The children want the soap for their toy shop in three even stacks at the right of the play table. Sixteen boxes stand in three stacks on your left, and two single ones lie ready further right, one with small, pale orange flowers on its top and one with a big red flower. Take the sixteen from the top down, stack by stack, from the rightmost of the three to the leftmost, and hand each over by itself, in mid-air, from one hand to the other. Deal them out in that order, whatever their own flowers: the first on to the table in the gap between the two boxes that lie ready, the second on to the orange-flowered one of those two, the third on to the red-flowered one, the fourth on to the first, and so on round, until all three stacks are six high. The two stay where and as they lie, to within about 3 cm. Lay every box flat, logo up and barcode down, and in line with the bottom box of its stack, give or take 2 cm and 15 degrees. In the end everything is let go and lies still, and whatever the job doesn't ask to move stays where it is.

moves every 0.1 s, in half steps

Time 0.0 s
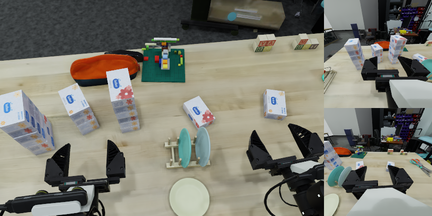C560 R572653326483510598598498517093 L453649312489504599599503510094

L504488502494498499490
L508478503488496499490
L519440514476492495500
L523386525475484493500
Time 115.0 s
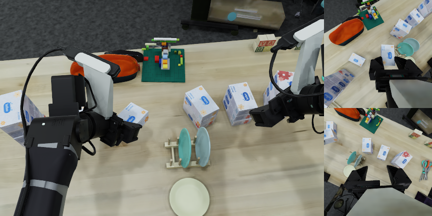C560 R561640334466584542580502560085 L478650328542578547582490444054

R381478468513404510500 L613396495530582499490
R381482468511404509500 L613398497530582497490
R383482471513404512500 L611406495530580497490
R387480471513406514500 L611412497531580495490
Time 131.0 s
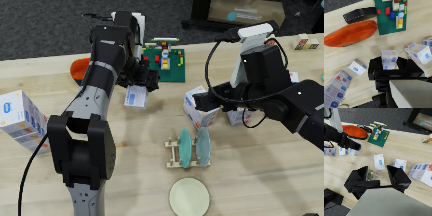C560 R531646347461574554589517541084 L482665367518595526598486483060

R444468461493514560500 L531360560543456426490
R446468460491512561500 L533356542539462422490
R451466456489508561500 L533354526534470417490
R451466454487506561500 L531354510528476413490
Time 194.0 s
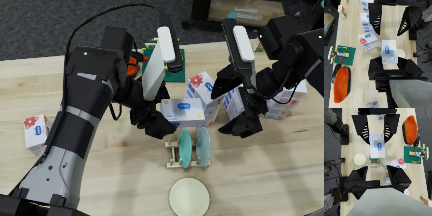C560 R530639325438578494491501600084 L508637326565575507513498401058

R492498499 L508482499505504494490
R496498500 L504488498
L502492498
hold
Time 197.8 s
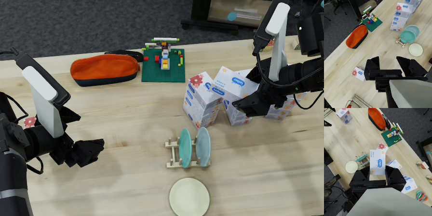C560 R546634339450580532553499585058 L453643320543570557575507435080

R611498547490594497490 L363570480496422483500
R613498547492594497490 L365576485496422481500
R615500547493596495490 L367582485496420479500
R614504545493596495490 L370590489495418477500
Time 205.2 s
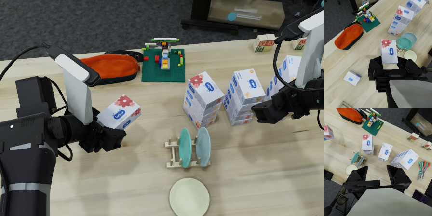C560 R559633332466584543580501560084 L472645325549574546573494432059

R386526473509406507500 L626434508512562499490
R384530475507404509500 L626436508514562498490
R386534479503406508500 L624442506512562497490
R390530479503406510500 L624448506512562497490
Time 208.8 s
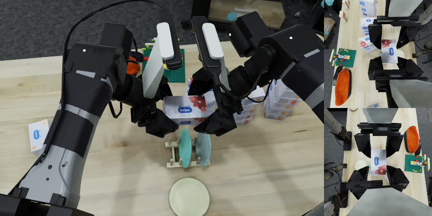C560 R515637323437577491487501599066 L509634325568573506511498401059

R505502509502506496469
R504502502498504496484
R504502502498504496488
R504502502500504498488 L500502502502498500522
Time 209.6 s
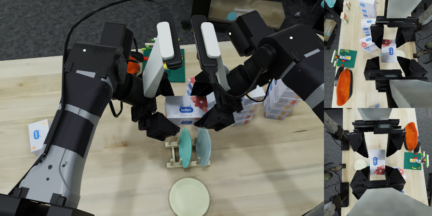C560 R516637325439579493491502600055 L510634326568573507510499401080

R510498499 L463498486
R524498503 L416504480498486500500
R537496508502500502490 L378508478504474498500
R544492519504514502490 L352522471506454497500
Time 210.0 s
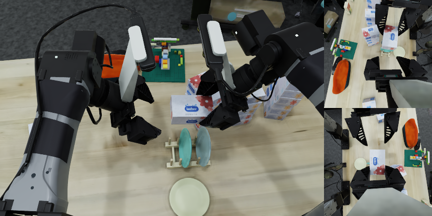C560 R520638326440580494494503600055 L494636325566574514524497403080

R546488523504524502490 L351530467507442495500
R545486525504538500490 L355542469505434494500
R547482528502550498490 L356552472503428492500
R545480531500556496490 L358562474501426490500
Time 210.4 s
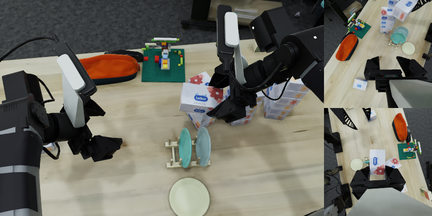C560 R526636333440580508513500599055 L466643321555572543559503419080

R547484533496560496490 L360566474499424488500
R546492539495564493490 L364570478499424488500
R548496542493566493490 L365574481499422488500
R549498544493566493490 L369578481498422486500
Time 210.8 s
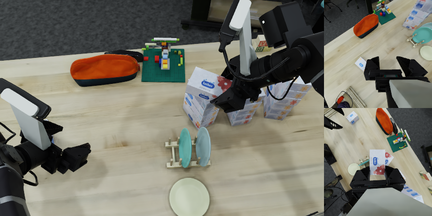C560 R531635340448582524542501591055 L439654320532568566588505452080

R549500544494566495490 L369584481498420484500
R551502546496568496490 L373592487498418486500
R552504542497568494490 L376600490496416483500
R550506534497568494490 L400600495492414479500
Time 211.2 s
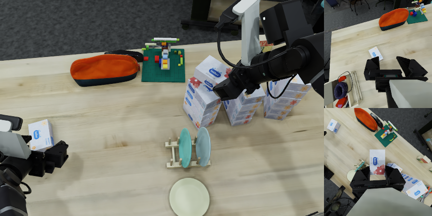C560 R537636348460584536569502572055 L417664321502561579599509491080

R545508529497568494490 L418604495491410475500
R536506520499556494490 L446588494491422477500
R527506511498544496490 L469574492490434479500
R521504506500528496490 L481554486490454483500
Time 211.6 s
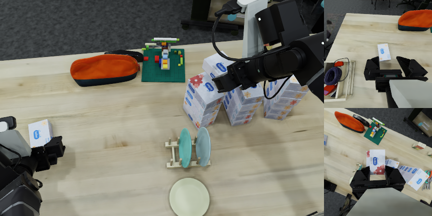C560 R541637352471586543585502552055 L408673323480561576597502524080

R518502504502518496490 L486540482489470489500
R512502501504508496490 L490532483491482493500
R508502499504504496490 L496528485493490495500
R506500499 L499524488494492497500
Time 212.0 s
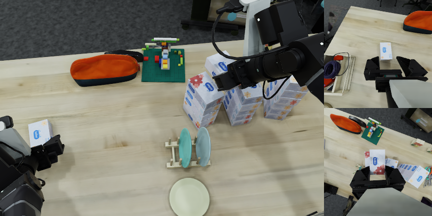C560 R542638352474586544588502548055 L407675322475563574595499532080

R506498497504502496490 L501522488494494499500
R506496497 L501520490494496499500
R504494496 L501514494
R502490498 L500508496
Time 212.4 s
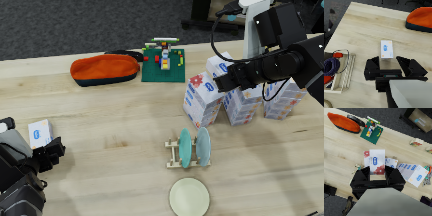C560 R543638352476586545588501547055 L407678321474565571594500534080

R500492500
hold
hold
hold
R482504498 L499508510
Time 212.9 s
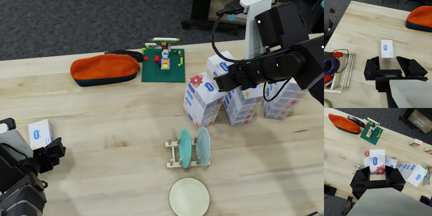C560 R543637352476585546588500547055 L407678321474565571594500534080

R462510496500496500490 L496520518
R445530492 L493540523
R439552489 L493552525
R459568489494502497490 L496550522
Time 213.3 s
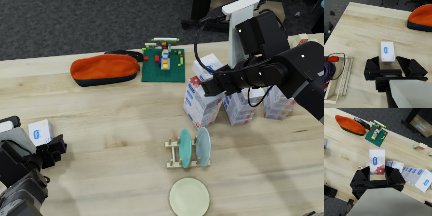C560 R533640351472584547586500551055 L405683326474564572594501533080

R481570494494504497490 L496544516
R500556500494506495490 L495530511
R506540501494504495490 L495520507
R502520502 L498510504
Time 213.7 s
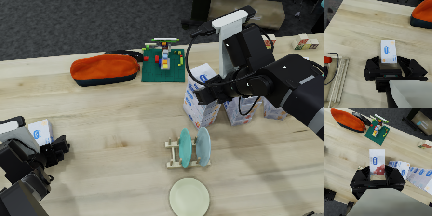C560 R531647350474585546587500550055 L405689327475565571594500534080

R502516502 L498502504
R502514502
R502514500
R502512502
R502512502
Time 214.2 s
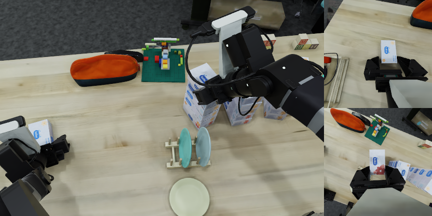C560 R531648350474585546587500550054 L405689328474565571594500534080

R502512502
R500512502 L496498502
R500512500 L498496502
R500512500 L498496502
R500510500 L496496502
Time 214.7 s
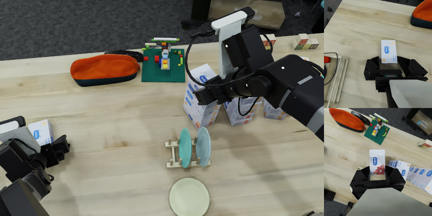C560 R531648350475585546587499549054 L405689328474566571594500534080

R500506500 L498496502
R500506500 L496496502
R500504500 L498496502
L498496502
L498496502
L498496502
R500502500500500500537 L498496502502502500462
R500502500500500500537 L498496502502502500462
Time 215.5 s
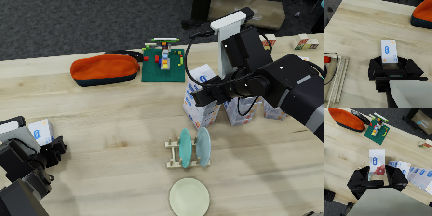C560 R531649350475586545587499549079 L405689328474566571594500534059

R500500500500500500521 L500496504502502500483
L502496504502502500486
L502496504502502500486
L502496504502502500487
R500496496 L504478502
R503492494500502502500 L504462500
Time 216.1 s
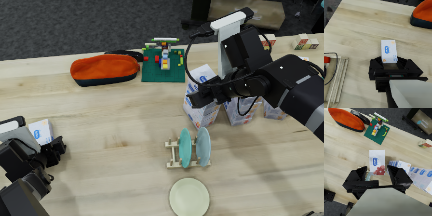C560 R531649350475586545587499549090 L406689327475566571594499534056

R505478489 L532422500502516500490
R510464481 L558386501504528502490
R513446477 L585358510509548509490
R510420481507500505500 L600346521515564512490
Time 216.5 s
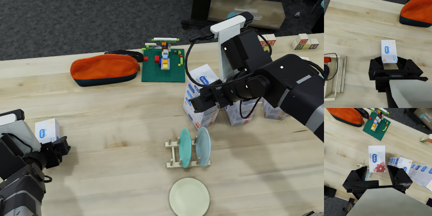C560 R534651347478589540587500549090 L416677324488572569597495522056

R508398485513500508494 L623360520515576512490
R508390483515500510494 L635376517513580510490
R509398475515494510500 L643386514513582510490
R510408467515488510500 L646388513515582510490
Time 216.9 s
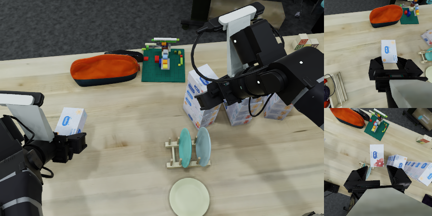C560 R535641343477588541587500549084 L438662325516572567598493483056

R511424455515466510500 L648392509515582510490
R508434447515444512500 L650398507515580508490
R505454438515428512500 L652406505515580508490
R500482430511416511500 L653416501511578505490
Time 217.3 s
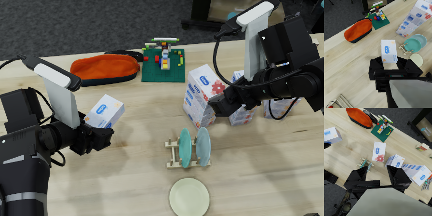C560 R538635337465585540575500566084 L463647326541572556583496444056

R486506426509410511500 L653430499508576503490
R478512429509406513500 L653438497508574503490
R461508439510404515500 L651444497506574501490
R447502450512404517500 L648450495506574501490
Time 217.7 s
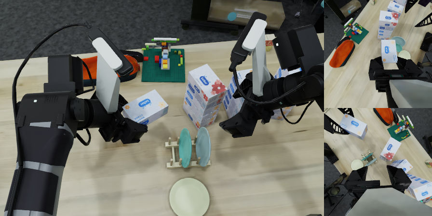C560 R537639328450584521543503590084 L489638327559573534553497416056

R443500469510406519500 L627462494506572501490
R447490484510408519500 L610472492506572501490
R456470499515424524500 L577480495508560499490
R463460504521440525500 L557486496511550495490
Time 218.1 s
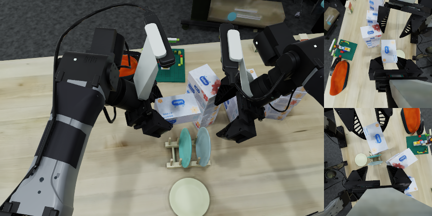C560 R531644324443582495504509600084 L505636327565575512522495403056

R475458503520460522500 L533486494509532495490
R484462502516476518500 L521484494509520493490
R488466503510486515500 L515484494505512493490
R490470501507492513500 L513486491503508494490
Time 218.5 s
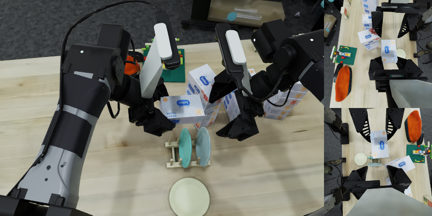C560 R529642324441580492492504600084 L507636327566575508514498401056

R492470501505494511500 L511488491501506494490
R492472501505496511500 L511490491501506494490
R494478503505498509500 L509490493501504494490
R496486500501498506500 L507492495
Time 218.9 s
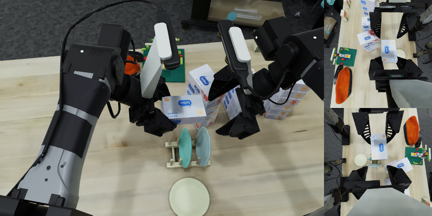C560 R528640324438578492490502599084 L508635326568573507512499401056

R498490500 L504494496
R498494500 L502496498
hold
hold
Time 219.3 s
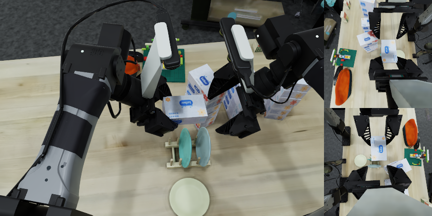C560 R528638325437577493489501599084 L509634326568573507511499401056

hold
R490500501500500498500
R477500503500498496500
R459498503500496496500
R445502502499496494500
R446504500499500494500
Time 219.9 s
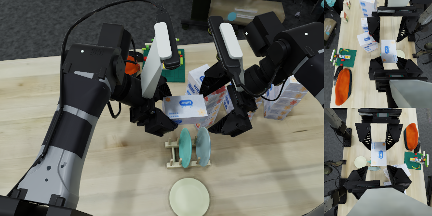C560 R521637324437577490485500599084 L509634326568573507511499401056

R453504503499504494500
R470504503499506494500
R479504506499506494500
R489506507501506494494
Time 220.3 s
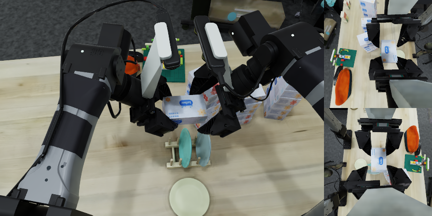C560 R516637324437577490485501599083 L509634326568573507511499401056

R493506507500506496494
R495506506500504496491
R498506504500504496493
R498506504500502496466
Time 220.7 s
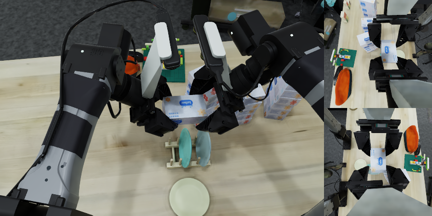C560 R516637324437577491486501599066 L509634326568573506511498401056

R498504504500502496469
R498504500500502496484
R498504500500502496485
R498504500500502496486 L498500502500500502525
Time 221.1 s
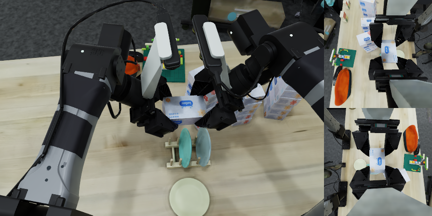C560 R516637325438578491487501599056 L509634326568573506511498401061

R498504500498502498486 L500500502500500500524
L500500502500500500515
R502496502 L498504498
R508494499 L492502497
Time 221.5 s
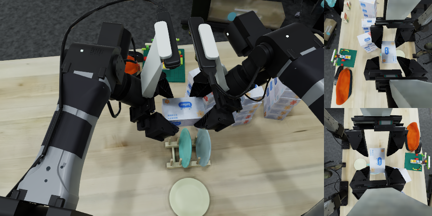C560 R516638325440579491488502599056 L509633326568573507511499401080

R516494498 L488500497
R534490498502502502490 L475494491
R555486498502508502490 L461486491
R566478503502528502490 L446480496504498498500
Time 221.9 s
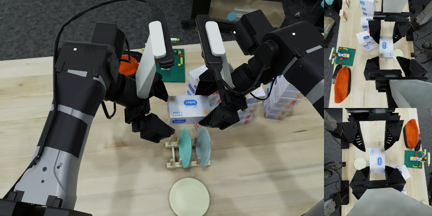C560 R520638326440580493492503600056 L505633324568573506512497401080

R572472508504548500490 L444478496506496499500
R572466518504568496490 L444478494506488497500
R570468522498580496490 L445474492509482495500
R569480530493586495490 L443476485507478493500
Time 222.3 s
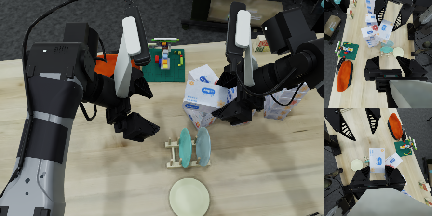C560 R529633331441579517523497597056 L496628324568572514520500402080

R570490536489592495490 L444488483501476492500
R572500542487594494490 L445500486497476492500
R575502547487596494490 L445504490495474491500
R575506547489598495490 L445506488495474491500
